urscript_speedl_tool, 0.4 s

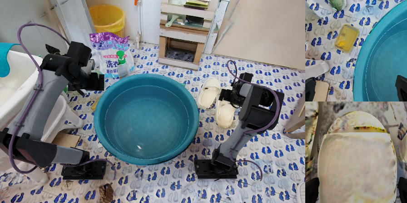R 465 793 567, 15 90 40, 93 1 -36, 90. L -261 557 469, -2 90 44, 100 1 3, 90. Camera 855, 1 82 57, 100 -1 0

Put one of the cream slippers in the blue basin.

speedl(in_tool([0.000, 0.001, 0.003, 0.00, 0.00, 0.00]), a=5) # right
rq_move(0) # right
speedl(in_tool([0.000, 0.000, 0.000, 0.00, 0.00, 0.00]), a=5) # left
rq_move(0) # left
